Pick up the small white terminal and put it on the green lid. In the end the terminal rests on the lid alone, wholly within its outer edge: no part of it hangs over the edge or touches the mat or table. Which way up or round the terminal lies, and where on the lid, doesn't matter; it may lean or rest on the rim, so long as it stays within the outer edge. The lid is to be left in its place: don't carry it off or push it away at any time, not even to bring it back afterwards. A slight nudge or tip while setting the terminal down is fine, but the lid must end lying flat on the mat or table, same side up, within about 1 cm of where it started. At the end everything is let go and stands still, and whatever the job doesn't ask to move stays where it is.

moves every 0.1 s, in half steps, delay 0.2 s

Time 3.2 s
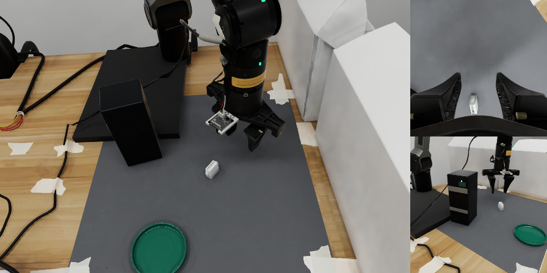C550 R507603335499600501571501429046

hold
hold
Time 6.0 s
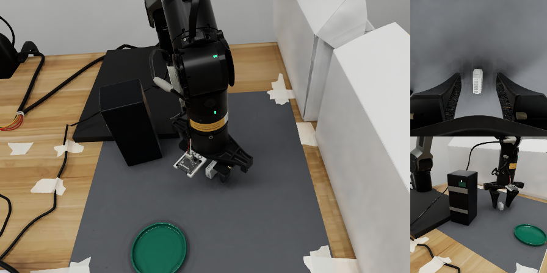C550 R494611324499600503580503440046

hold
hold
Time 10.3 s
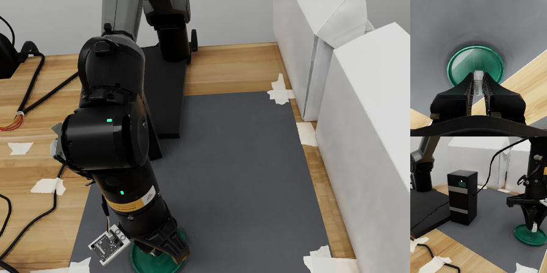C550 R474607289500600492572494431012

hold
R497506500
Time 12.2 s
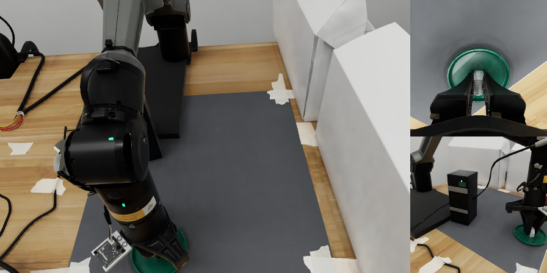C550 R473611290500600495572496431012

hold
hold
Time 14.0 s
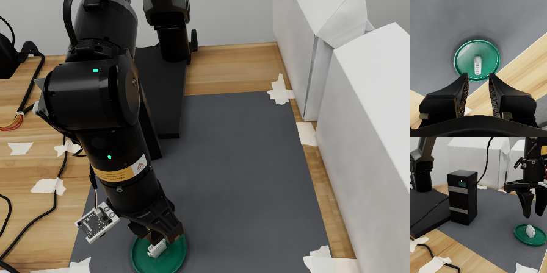C550 R473596291501599487572490431027

R499494504
R500492503
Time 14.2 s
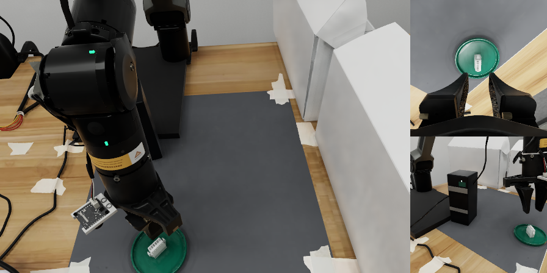C550 R473594292501599486572490431027

R499492502
R499494502
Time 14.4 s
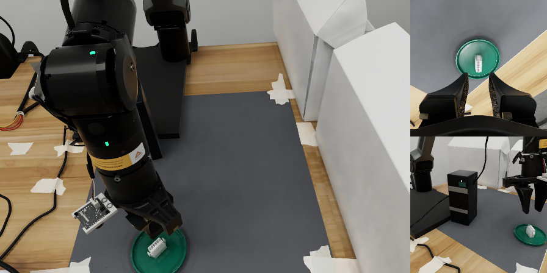C550 R473595292501599486572490431027

R500494503
R499496502
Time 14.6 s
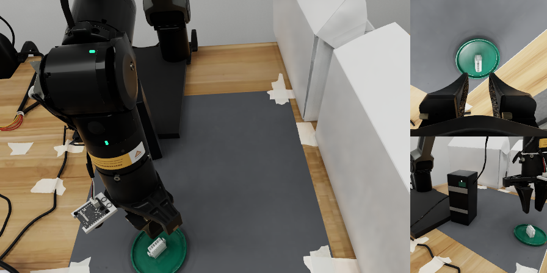C550 R473594292501599486572490431027

hold
hold
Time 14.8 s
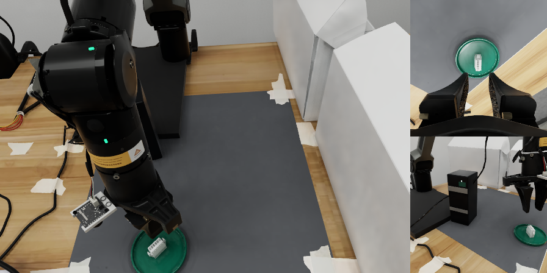C550 R473594292501599485572489431027

hold
hold
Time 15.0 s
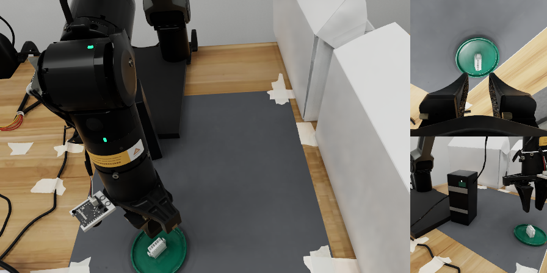C550 R473594292501599485572489431027

hold
hold
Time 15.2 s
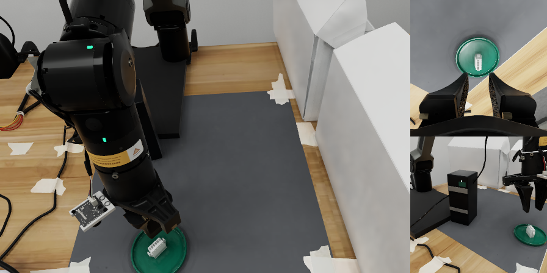C550 R473594292501599485572489431027

hold
hold
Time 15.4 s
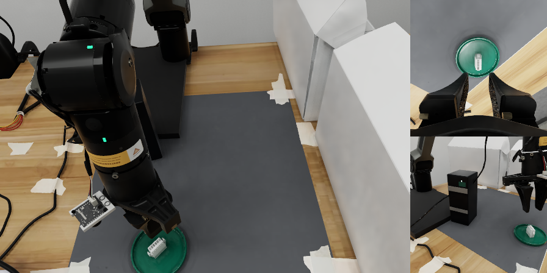C550 R473594292501599485572489431027

hold
hold
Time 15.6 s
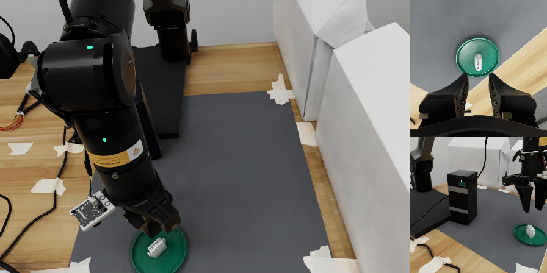C550 R473594292501599485572489431027

hold
hold
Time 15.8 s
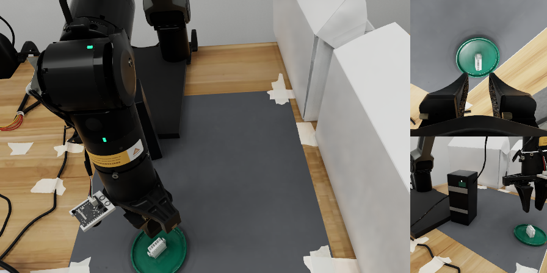C550 R473594292501599485572489431027

hold
hold
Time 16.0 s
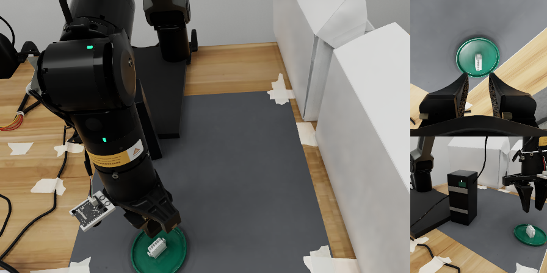C550 R473594292501599485572489431027

done
